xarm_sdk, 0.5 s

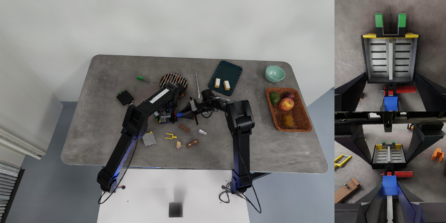R 395 -49 15, -13 88 -46, 99 14 -1, 24. L 386 17 21, 0 0 -100, 99 14 0, 76. Camera -126 47 979, 49 -1 -87, 1 -100 2
right.set_servo_cartesian([395.4, -49.2, 15.1, -178.2, -62.4, 96.3])
right.set_gripper_position(232)
left.set_servo_cartesian([385.8, 16.6, 21.1, 179.9, -0.1, 97.8])
left.set_gripper_position(736)

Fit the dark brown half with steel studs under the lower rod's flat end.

right.set_servo_cartesian([393.1, -46.0, 14.9, -178.4, -62.3, 96.5])
right.set_gripper_position(367)
left.set_servo_cartesian([386.6, 16.2, 19.5, 179.9, -0.1, 97.9])
left.set_gripper_position(850)
